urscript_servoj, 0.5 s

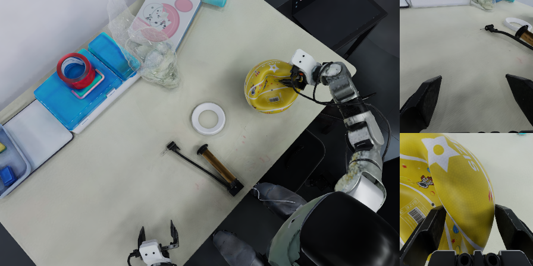R joints -22 -60 -15 24 13 38 50, 323 -377 121, 70 10 -71, 25 -96 12, 60. L joints -2 36 13 17 -22 7 -54, 286 224 52, 73 -55 -40, -55 -82 14, 81. Camera 189 139 977, 21 -21 -95, -72 -70 -1
servoj([-0.3911, -1.0398, -0.2564, 0.4186, 0.2263, 0.6681, 0.8805]) # right
rq_move(67) # right
servoj([-0.0354, 0.6338, 0.2236, 0.2981, -0.3792, 0.1159, -0.9500]) # left
rq_move(0) # left

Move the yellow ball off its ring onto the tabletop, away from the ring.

servoj([-0.3799, -1.0331, -0.2627, 0.4525, 0.2191, 0.6121, 0.8820]) # right
rq_move(195) # right
